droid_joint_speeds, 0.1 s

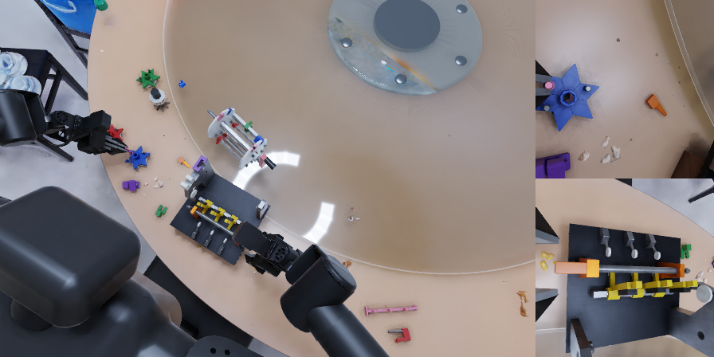R joints -53 -82 82 -149 -34 43 28, 221 -150 153, 0 50 -87, 100 1 0, 43. L joints 81 77 41 -117 35 17 -27, 265 376 65, 26 -40 -88, -83 -56 1, 6. Camera 162 -221 1010, 26 16 -95, 52 -85 0

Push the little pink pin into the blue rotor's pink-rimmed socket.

[0.00, 0.00, 0.00, 0.00, 0.00, 0.00, 0.00, 0.59, 0.00, 0.03, -0.04, 0.03, 0.02, -0.03, 0.03, 1.00]
